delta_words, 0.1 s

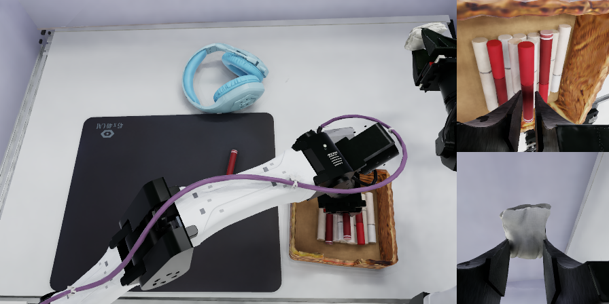R 351 521 486, 7 7 100, -1 100 -7, 37. L 201 680 210, 37 91 17, 93 -36 -9, 13. Camera 737, -4 89 45, 100 4 0

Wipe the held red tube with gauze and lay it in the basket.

R right 0 close 37 L down 2 near 2 tipaway 0 close 13
